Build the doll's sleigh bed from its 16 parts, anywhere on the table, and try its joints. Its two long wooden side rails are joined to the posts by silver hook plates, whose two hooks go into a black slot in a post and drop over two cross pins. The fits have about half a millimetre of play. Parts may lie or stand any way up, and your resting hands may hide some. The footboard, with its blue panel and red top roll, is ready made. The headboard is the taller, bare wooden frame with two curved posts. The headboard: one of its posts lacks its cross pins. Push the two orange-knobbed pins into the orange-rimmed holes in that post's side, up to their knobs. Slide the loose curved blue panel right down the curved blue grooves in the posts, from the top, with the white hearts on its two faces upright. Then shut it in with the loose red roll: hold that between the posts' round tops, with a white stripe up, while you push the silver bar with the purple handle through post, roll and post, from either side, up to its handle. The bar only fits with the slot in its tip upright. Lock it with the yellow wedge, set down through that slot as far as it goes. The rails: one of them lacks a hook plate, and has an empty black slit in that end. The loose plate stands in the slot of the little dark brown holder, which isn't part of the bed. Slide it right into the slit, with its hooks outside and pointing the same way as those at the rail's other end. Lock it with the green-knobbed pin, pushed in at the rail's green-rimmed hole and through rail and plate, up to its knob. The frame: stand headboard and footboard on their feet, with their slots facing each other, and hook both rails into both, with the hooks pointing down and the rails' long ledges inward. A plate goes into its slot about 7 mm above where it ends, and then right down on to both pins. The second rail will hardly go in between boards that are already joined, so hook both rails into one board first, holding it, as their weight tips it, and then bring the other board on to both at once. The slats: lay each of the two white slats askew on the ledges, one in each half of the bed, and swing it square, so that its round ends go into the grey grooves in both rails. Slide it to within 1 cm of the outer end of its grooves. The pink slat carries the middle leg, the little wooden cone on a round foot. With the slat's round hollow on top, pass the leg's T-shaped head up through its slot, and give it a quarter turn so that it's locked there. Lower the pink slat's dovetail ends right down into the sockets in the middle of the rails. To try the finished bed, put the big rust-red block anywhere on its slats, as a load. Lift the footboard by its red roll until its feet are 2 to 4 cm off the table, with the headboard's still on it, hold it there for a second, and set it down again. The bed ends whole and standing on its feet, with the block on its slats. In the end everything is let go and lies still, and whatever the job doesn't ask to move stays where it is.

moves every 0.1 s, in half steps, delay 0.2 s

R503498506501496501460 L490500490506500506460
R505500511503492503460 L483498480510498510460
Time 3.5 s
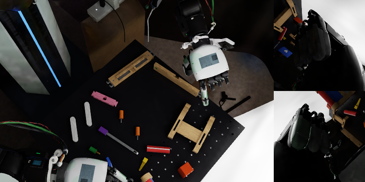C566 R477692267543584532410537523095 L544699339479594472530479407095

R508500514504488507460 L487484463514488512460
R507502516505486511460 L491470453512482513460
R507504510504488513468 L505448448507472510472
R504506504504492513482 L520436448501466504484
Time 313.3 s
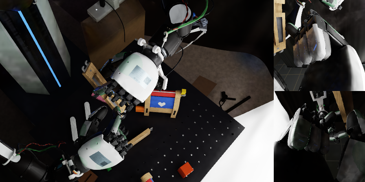C566 R479676311504471596414548519022 L474660324412544518472482406033

hold
R500496508499500499500
R500494517
R500492520
R500492517
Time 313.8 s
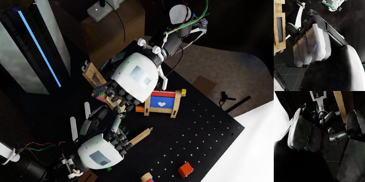C566 R479676312505472596415549519022 L474660324412543519472482406033

R500494514
R500494514
R500494514
R500492514
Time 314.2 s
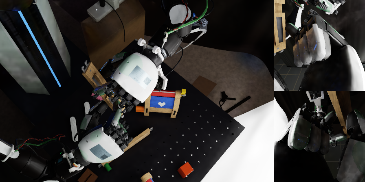C566 R479675315505472596415549518022 L474660324412543519472482406033

R500494511
R500496506500500500476
R500498500500502500476
R500498500500502500486
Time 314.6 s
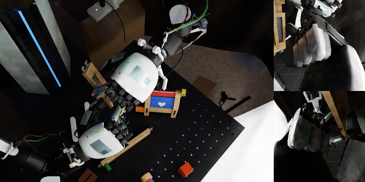C566 R479674318504472596415549518019 L474660324412543519472482406033

R500500500500500500490
R499500499500500500490
R500500500500500500490
hold
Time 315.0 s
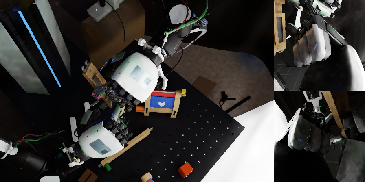C566 R479674318505472596415549519013 L474660324412543518472482406033

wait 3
L500500500500500500523
L500500500500500500523
L500500500500500500518
R500500500500500500494 L500500500500500500510
R500498500500500500494 L500500500500500500507
R500500500500500500494 L500500500500500500506
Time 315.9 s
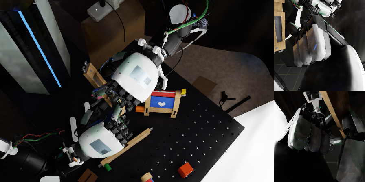C566 R480674318505473596415549519010 L474660324412543518472482406043

L500500500500500500505
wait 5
L516492496
L530484494
L545486495497496494500
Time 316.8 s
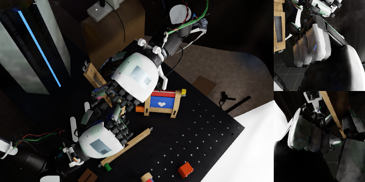C566 R480674318505473596415549519010 L474660324412543519471483406045

L551488498495492491500
R497504497499508501494 L554502510495488483500
R494508494497514503494 L558512517495484477500
R487510493496522504494 L565520524494480473482
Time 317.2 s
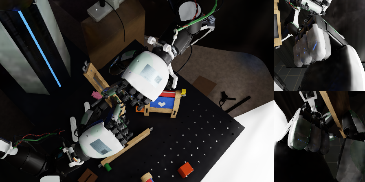C566 R480674318506473596415549519010 L481659324413546517473483405046

R482510490493530504494 L569524528492480472482
R478510491494532508494 L570532530496480470488
R475510491493532510494 L569536528499480470495
R482504495496520507494 L545522518499486482500
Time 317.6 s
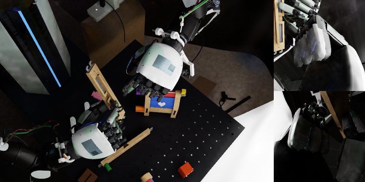C566 R479676316523477595419550532010 L493664327422563506480485403035

R482504495496520510494 L541524517499488482500
R485510493493530513494 L551538515502488473500
R483506497496520510494 L536530512502490479500
R482506501494516511494 L538534511503492480500
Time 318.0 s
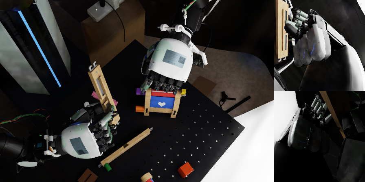C566 R477678314542484589424548545010 L503669330434575499487487402032

R485512495490526515494 L544544511505492473500
R486506497494520511494 L534534509505494479500
R484508504495516513494 L528538506505496479500
R486514497488524517494 L534548504508496473500
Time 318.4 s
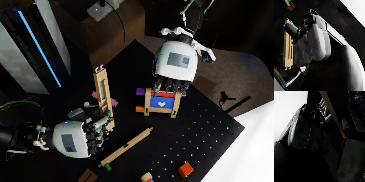C566 R475681312557492582429545554010 L511676332447585498490491401032

R485514495487528521494 L531560504509498472500
R484512501488526522494 L521558502509500478500
R483514502488526522494 L503552500506500489500
R484514504488524522494 L494548500
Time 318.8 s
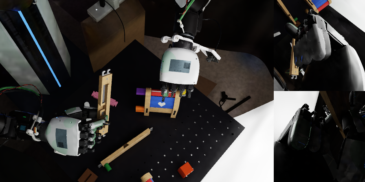C566 R473684310571507570434541563010 L517685333462593500491497400032

R484518504488522525494 L493530501
R486520505488520525494 L496514501
R488522508487516527494
R490524512488514528494
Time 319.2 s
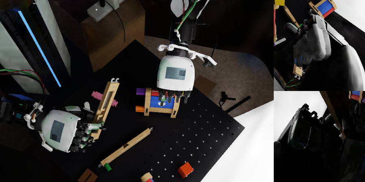C566 R470689308580528553440537570010 L517692334465594502491499400032

R493526513488510528494
R494528511488508528494
R497530511488506531494
R497530514488502531494
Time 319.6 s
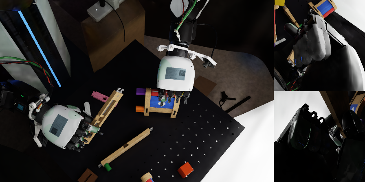C566 R466696307577551539441533574010 L517692333465594502491499400032

R502528514489498529494
R504526510491498525494
R505520509492498518494
R507516507494496514494
